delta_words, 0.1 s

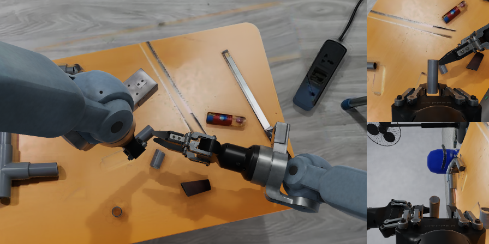R -48 972 256, -96 0 27, 0 100 -1, 47. L -97 968 237, 6 100 6, 69 0 -72, 23. Camera 1084, 0 96 28, 100 0 0

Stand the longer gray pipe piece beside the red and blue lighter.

R left 6 away 4 tipaway 0 open 1 L right 0 tipaway 0 close 23
